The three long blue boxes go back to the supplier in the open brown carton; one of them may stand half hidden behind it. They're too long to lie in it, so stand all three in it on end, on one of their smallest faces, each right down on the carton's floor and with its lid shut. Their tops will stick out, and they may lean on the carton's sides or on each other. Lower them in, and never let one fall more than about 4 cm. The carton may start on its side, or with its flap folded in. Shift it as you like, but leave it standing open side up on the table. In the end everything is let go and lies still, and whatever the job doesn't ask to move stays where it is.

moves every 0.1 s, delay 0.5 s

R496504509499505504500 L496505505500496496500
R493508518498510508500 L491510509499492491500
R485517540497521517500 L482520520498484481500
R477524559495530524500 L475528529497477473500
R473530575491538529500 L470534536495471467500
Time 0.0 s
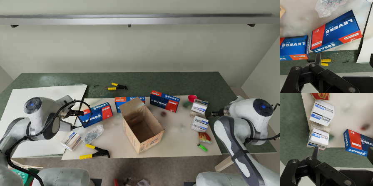C546 R613674365504587549400503502088e593632215 L394676371501587549400498505088e400634220

R472533586488542531500 L466537539493468463500
R473535593486543532500 L465535540490467462500
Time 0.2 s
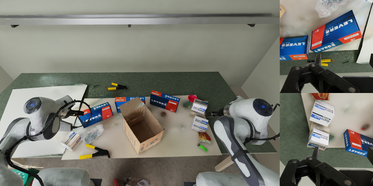C546 R613675366503587549400501505088e593631216 L393677371502587549400500503088e400633220

R474536596485544531500 L465532540488467462500
R475537595483545530500 L468530540486467463500
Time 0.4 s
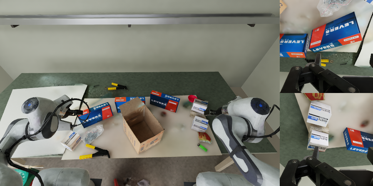C546 R609680373498588548403486522088e593624224 L389682375510587549402517490088e399628225

R475537594483545530500 L471528541484468463500
R475539591482545529500 L472528540482469463500
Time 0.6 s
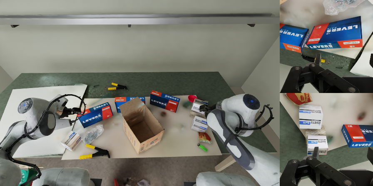C546 R605683381495589546410476537088e593617234 L386687378517586548407530479088e398624230

R476541590481545528500 L474529537481470463500
R477545586480545527500 L474529534479472463500
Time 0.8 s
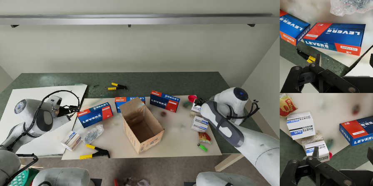C546 R601689393489591541426465557088e594610250 L380693382526584547420546462088e395618239

R476548584478545527500 L475529533478473464500
R477551577477543526500 L476530531476474464500
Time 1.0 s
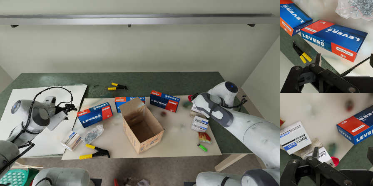C546 R597696405484592536447462576088e595606268 L375697387535581547438557446088e392613249

R477552573476541524500 L476532530474476465500
R481543559480533520500 L477535529472478466500
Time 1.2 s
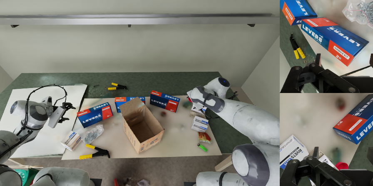C546 R593704420478593531478465591088e596606288 L371703392546577545466562429088e388609263

R484533548484526516500 L477539528470479467500
R488516532491516511500 L479542525469482468500
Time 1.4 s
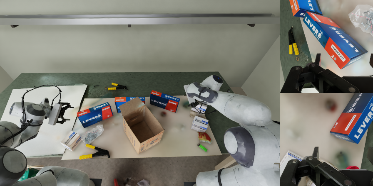C546 R590713431473593526504474596088e598610303 L368708395555571544489558420088e388607275

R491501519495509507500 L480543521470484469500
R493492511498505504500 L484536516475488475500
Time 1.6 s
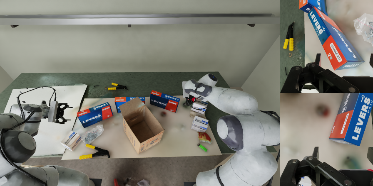C546 R588719437469592523521483596088e599614312 L366711397561566544506551414088e389607286

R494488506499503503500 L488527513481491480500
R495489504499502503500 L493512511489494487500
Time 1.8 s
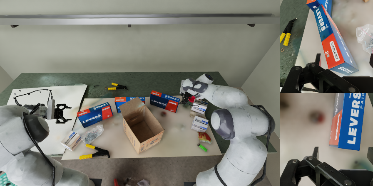C546 R586729446464591519538496593088e600621324 L363716400570558541528531409088e391611308

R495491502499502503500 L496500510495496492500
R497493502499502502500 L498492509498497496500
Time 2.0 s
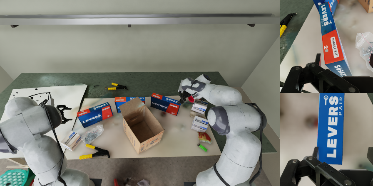C546 R586731448463591518541498591088e600623326 L361721402574555539537516408088e391616319

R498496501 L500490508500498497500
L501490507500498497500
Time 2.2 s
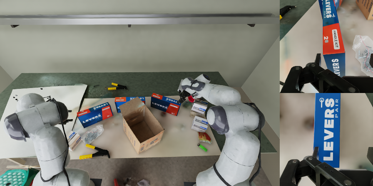C546 R585730449463591518542499591088e600624327 L359729403578551536543499410088e389624331

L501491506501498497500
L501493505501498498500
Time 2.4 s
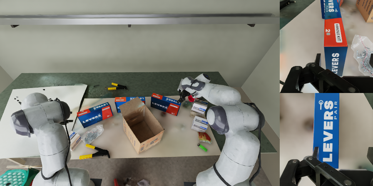C546 R584729449461590518543500591088e600624327 L358731403579550535543495410088e388626333

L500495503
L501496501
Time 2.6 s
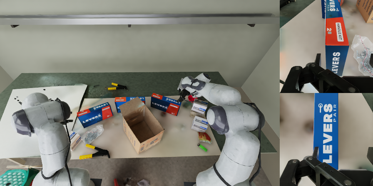C546 R584728450461590518543500590088e600624327 L358730404579550535544494410088e388626333

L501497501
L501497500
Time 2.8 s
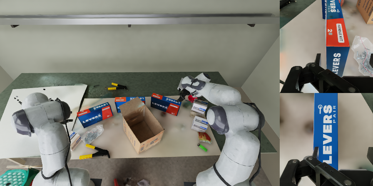C546 R584728450461590518543501590088e600624327 L358729405579549536544494410088e388626333

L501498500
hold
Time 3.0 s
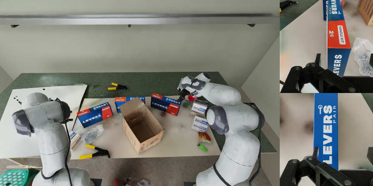C546 R584728450461590518543501590088e600624327 L358729405580548537545494411088e387626333

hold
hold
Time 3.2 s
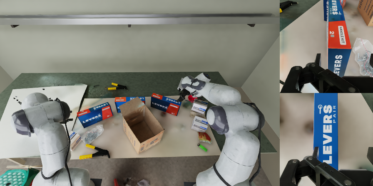C546 R584728450461590518543501590088e600624327 L358729405580548537545494411088e387626333

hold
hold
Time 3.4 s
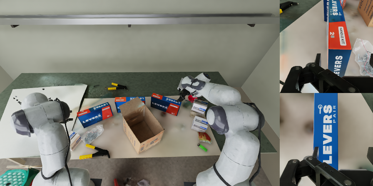C546 R584728450461590518543501590088e600624327 L358728406580548537545494411088e387626333

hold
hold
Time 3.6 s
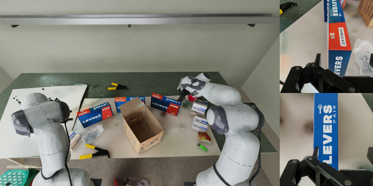C546 R584728450461590518543501590088e600624327 L358728406580548537545494411088e387625333

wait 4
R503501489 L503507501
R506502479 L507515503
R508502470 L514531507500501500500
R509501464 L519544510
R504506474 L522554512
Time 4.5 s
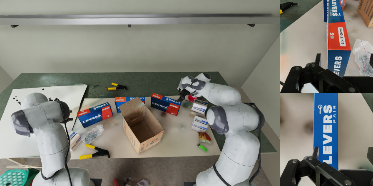C546 R584728450461590518544501590088e600624327 L358728405580548537545494411088e387625333

R498512485503499499500 L521561512
R490523496503499499500 L518559510
R484533504503499499500 L515554509
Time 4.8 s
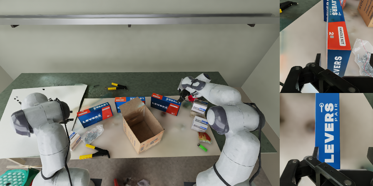C546 R585729447461590517544502590088e600623326 L360730406580548537545493411088e387626333

R481535508503498500500 L510544508
R483535511503498500500 L507536507
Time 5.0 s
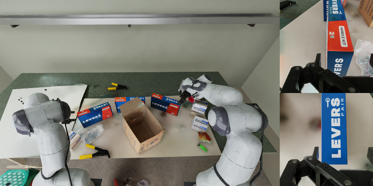C546 R585730442461590517545503589088e600621323 L366738408580547537545493411088e388628336

R489526510503498500500 L501525505
R495515510503498500500 L497517504
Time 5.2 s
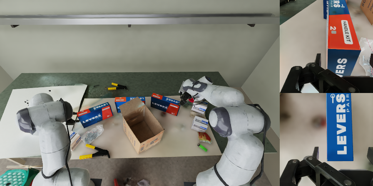C546 R584732440461590517545502589088e600620323 L370745410580547537545492411088e388631339

R498507509503498500460 L494512503501502501460
R499502510503498500460 L493510503501502501460
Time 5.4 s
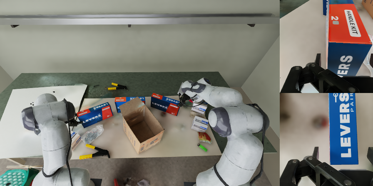C546 R581737441461590517545502589088e599622325 L373751410580547537545492411088e389634341

R499501510503498500460 L494510503501502501460
R499501510503498500460 L497508502501501500460
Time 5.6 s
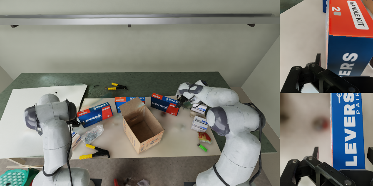C546 R580741441461591517545502589088e599623326 L374753411580547537545492411088e389635342

R498503506502498500460 L500505500500501500460
R498503506502499500460 L501505500500501500460
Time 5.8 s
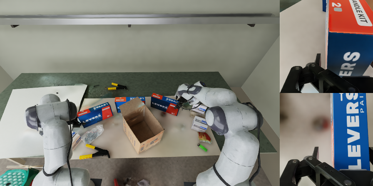C546 R580742441461591517545502589080e598624327 L373754411580547537545492411079e389635343

R498503506501500501460 L501505500500501501460
R498503505501500501460 L501505500500501501460
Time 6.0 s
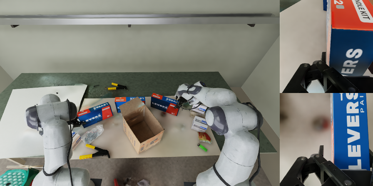C546 R580741442462591518545501589055e598624327 L372755412580547537545493411053e388636344

R498503505 L501505500500501501460
R498503504 L501505500
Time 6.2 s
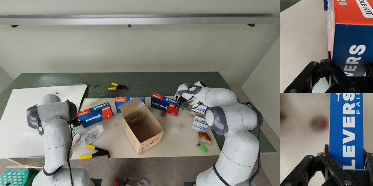C546 R580741442462591518544501590054e599624327 L372755412580547537545493411048e388637344

R497503503 L501505500
R497503502 L501505500
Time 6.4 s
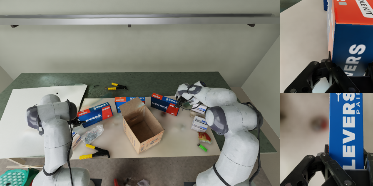C546 R580741442461590518544500590053e599624327 L372755412581547537545493411048e388637344

R498503501 L501505500
R498503501 L501505500
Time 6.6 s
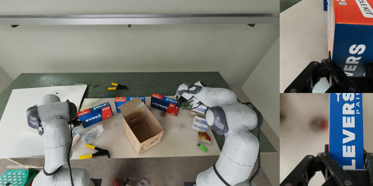C546 R580741442461590519543500590053e599624327 L372755412581547537544493411048e388637344

R498503501 L501505500
R498503501 L501505500
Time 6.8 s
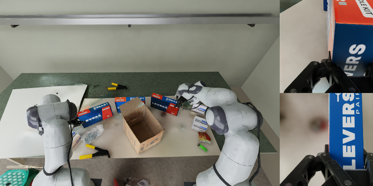C546 R580741443461590519543500590053e599624328 L372755412581546537544493411048e388637344

R498503501 L501505500
R498494500 L500495499498500504490
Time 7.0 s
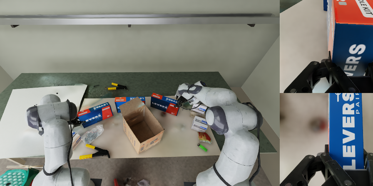C546 R580741443461590519543500590053e599624328 L372755412581547536544494411048e388637344

R497485499500502499490 L498484498496500508490
R492476491500506499490 L496462497492500514490
R488468483500510499490 L493440495489500520490
R481468470500518500490 L496414494486499525490
R476468456500523500490 L499394491486498528490
R480474453500522500490 L509389490486497530490
R486480456500518500490 L519392491487496529490
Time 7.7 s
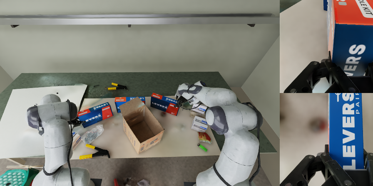C546 R579741443461590520544500590053e599624328 L371754413578553534543493410048e391635343

R495489466500511500490 L531408495488496528490
R502496474499506500490 L536424499488496527490
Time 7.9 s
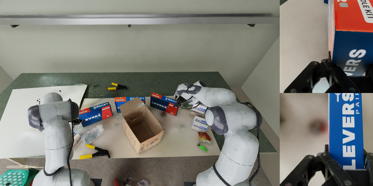C546 R577740443462590521548500587053e597623326 L370749414572563529542493410048e395630339

R505500480499504500490 L533434500489497525490
R505501484 L527438502490497524490
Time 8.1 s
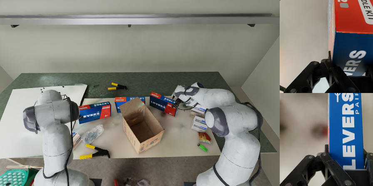C546 R572740439465590525558500582053e595620323 L368736415557579521543493410048e400620328

R505501484 L517424502491498522490
R505501484 L510407500492497521490
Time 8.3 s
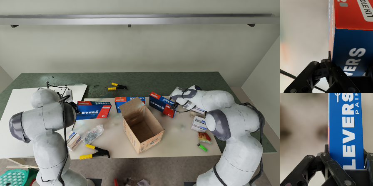C546 R570741435467590528563499577053e594619320 L373720416538592512545493411048e401612313

R505501484499501499536 L512393497496497515490
R505501484499501499536 L517384495500496509490
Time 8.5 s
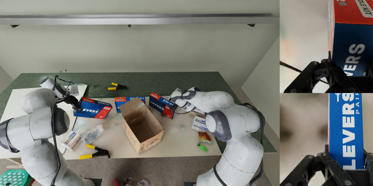C546 R570741434467590529565500576053e593618320 L379713416524597505546493412048e401609307

R505501484499501499536 L526383491503495504490
R505500485499501499527 L532385487504495502490
